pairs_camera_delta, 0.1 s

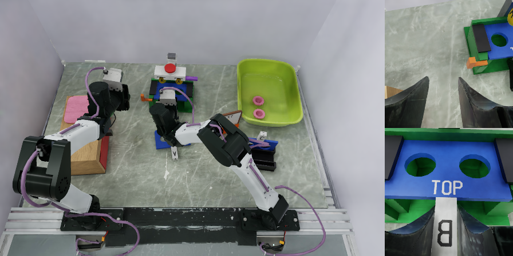R -94 -103 1103, 4 -74 67, 100 3 -3, 22. L -266 -127 990, 16 -61 78, 98 18 -6, 41. Camera 946, 4 -51 -86

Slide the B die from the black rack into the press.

R: position x=-1 y=-1 z=+0 rotation rx=+0.1 ry=-0.1 rz=+0.1 grip=+28 | L: position x=+0 y=+0 z=+0 grip=-1
